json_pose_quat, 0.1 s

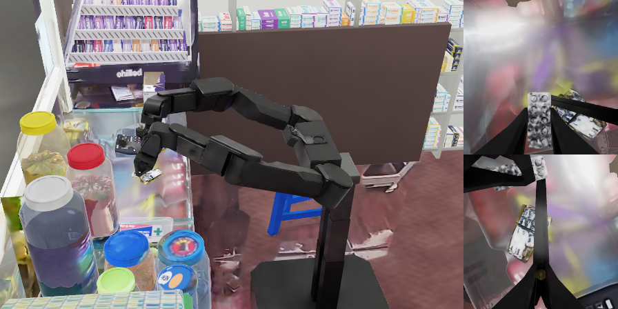R 719 7 63, 20 39 -90, 90 -44 0, 9. L 749 115 70, 42 -9 -90, -20 -98 0, 24. Base. Camera 602 1619 1151, -9 -82 -56, -99 11 0
{"right": {"position": [0.719, 0.007, 0.063], "rotation": [0.116, -0.828, -0.515, -0.191], "gripper": 0.009}, "left": {"position": [0.749, 0.115, 0.070], "rotation": [0.022, 0.971, -0.099, 0.218], "gripper": 0.024}, "base": [0.000, 0.000, 0.000]}

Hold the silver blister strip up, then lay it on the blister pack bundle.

{"right": {"position": [0.718, 0.009, 0.064], "rotation": [0.118, -0.826, -0.516, -0.192], "gripper": 0.004}, "left": {"gripper": 0.018}}
